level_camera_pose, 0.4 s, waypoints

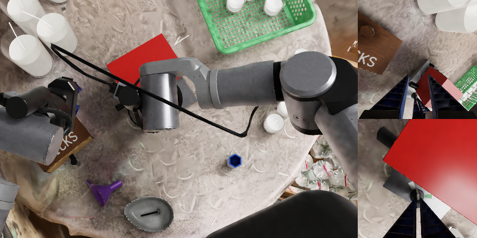R -40 1001 229, -9 98 15, 33 -12 94, 9. L -228 906 231, 5 89 45, 18 -45 87, 38. Camera 1044, 0 98 20, 100 0 0
R490750307491598515533488594009 L443726308505589545518455587038

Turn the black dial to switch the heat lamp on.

R490750307491599514572496569000 L443726308505589545518455588038
